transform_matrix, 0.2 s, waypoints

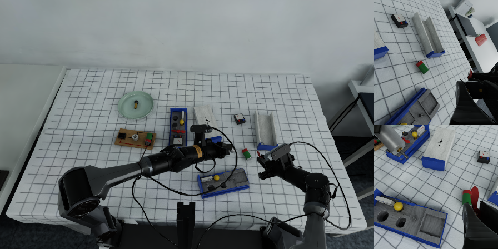R 237 -245 167, 65 44 -62, 55 -84 -1, 13. L 247 -103 226, 44 -77 -46, -38 -63 68, 24. Camera -133 21 928, 55 2 -83, 5 -100 1
right matrix: 0.521 0.548 0.654 0.237 0.334 -0.836 0.435 -0.245 0.786 -0.008 -0.619 0.167; gripper: 0.013
left matrix: 0.812 -0.377 0.445 0.247 0.127 -0.630 -0.766 -0.103 0.569 0.679 -0.463 0.226; gripper: 0.024

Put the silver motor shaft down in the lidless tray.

right matrix: 0.520 0.548 0.654 0.237 0.334 -0.836 0.435 -0.245 0.786 -0.008 -0.618 0.167; gripper: 0.005
left matrix: 0.777 -0.507 0.373 0.239 -0.088 -0.675 -0.733 -0.115 0.623 0.537 -0.569 0.213; gripper: 0.018
